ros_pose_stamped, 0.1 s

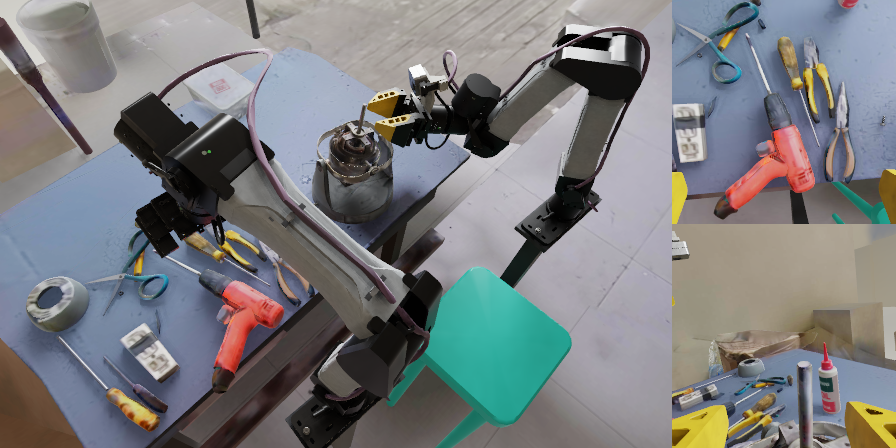R 322 -29 227, 49 84 22, 87 -47 -12, 56. L 278 360 305, 47 1 -88, 2 -100 -1, 94. Camera -120 439 840, 41 -35 -84, -63 -77 1
right_pose: {position: {x: 0.3216, y: -0.0289, z: 0.2265}, orientation: {x: -0.559, y: -0.277, z: -0.651, w: 0.433}}
right_gripper: {position: 0.0564}
left_pose: {position: {x: 0.2779, y: 0.3596, z: 0.3049}, orientation: {x: -0.970, y: -0.008, z: -0.243, w: 0.005}}
left_gripper: {position: 0.0944}

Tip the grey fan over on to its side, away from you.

right_pose: {position: {x: 0.3335, y: -0.0194, z: 0.2185}, orientation: {x: -0.572, y: -0.276, z: -0.650, w: 0.418}}
right_gripper: {position: 0.0556}
